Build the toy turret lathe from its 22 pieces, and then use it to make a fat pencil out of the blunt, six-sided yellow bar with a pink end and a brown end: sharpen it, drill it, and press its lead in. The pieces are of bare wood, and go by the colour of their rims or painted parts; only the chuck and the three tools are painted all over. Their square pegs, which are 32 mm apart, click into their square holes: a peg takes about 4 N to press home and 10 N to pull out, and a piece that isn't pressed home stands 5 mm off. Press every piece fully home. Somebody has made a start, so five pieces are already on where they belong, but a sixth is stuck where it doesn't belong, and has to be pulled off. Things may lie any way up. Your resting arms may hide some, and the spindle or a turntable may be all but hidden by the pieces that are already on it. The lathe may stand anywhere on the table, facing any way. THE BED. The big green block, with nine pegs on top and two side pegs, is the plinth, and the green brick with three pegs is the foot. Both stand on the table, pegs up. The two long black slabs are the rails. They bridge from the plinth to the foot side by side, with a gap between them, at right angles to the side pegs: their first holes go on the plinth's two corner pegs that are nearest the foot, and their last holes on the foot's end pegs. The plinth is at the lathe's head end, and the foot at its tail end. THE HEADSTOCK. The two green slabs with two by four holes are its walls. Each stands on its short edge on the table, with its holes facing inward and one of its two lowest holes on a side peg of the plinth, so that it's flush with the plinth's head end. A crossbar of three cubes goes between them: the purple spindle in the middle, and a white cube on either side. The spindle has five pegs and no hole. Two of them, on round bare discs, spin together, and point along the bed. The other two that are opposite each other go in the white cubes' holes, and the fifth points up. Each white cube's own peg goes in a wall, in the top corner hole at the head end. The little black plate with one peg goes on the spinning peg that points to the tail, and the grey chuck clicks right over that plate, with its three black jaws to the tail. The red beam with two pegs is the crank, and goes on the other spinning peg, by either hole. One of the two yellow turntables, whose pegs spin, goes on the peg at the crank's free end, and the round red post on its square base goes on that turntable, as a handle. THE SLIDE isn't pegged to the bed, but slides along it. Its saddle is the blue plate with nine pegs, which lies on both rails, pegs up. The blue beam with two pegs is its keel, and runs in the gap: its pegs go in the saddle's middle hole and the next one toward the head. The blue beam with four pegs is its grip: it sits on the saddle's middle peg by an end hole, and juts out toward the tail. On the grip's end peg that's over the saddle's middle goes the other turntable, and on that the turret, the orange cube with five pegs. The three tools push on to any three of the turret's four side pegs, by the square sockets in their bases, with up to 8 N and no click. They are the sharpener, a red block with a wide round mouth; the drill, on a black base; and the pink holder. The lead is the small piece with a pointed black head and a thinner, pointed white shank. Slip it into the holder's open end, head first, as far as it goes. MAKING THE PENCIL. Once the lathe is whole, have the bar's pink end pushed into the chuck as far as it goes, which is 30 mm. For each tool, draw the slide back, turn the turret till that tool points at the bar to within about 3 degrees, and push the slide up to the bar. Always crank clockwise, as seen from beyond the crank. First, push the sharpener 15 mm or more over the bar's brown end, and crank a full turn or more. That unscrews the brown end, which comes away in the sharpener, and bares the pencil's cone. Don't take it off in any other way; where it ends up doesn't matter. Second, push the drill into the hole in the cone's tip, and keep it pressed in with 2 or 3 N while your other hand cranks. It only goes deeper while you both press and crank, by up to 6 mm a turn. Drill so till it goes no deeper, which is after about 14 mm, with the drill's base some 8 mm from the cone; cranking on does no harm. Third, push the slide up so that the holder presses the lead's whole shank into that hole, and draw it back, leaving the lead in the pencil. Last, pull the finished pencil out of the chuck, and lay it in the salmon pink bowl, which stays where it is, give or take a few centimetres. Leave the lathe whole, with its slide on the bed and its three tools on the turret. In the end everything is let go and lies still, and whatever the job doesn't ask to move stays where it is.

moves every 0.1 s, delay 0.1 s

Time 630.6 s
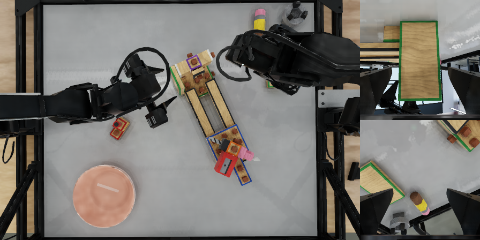C589 R544653290493595529410481540078 L487656277575556536457499590076

R513508499506493496500
R509505500504495497500
R508505500503495498500
R509507500504495497500
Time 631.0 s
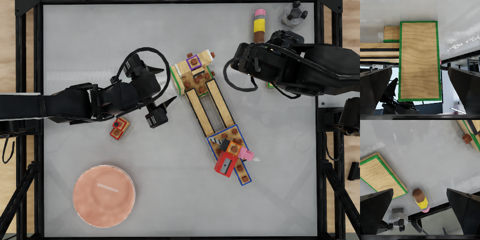C589 R548656290493594534407482531078 L487656277575556536457499590076

R512509499505494496500
R512508499505494496500
R510507500504495497500
R510507500504495497500
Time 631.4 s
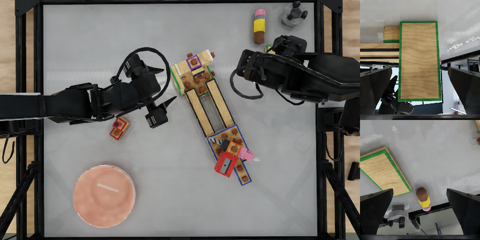C589 R553659290495592540404485523078 L487656277575556536457499590076

R511508500504495497500
R512509500505494496500
R512509500505494496500
R511508500504495497500
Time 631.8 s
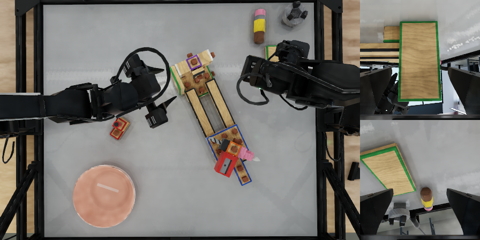C589 R557662290496589545402488514078 L487656277575556536457499590076

R511507500504495497500
R511508500504495496500
R511508500504495496500
R510506501504496497500
